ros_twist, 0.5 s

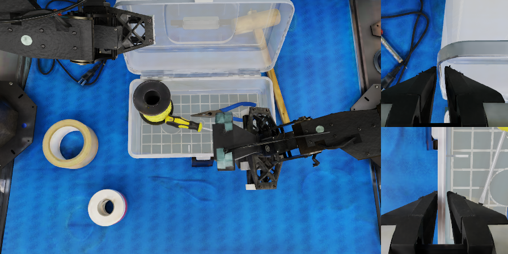R -69 -92 74, -1 35 -94, 100 4 0, 6. L 145 146 202, 56 5 -83, 4 -100 -3, 2. Camera -138 10 678, 20 0 -98, 1 -100 0

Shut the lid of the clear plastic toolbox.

right_twist: {linear: {x: 0.000, y: 0.001, z: 0.000}, angular: {x: 0.00, y: 0.01, z: -0.02}}
right_gripper: {position: 0.000}
left_twist: {linear: {x: -0.096, y: -0.003, z: 0.006}, angular: {x: 0.01, y: -0.68, z: -0.01}}
left_gripper: {position: 0.000}
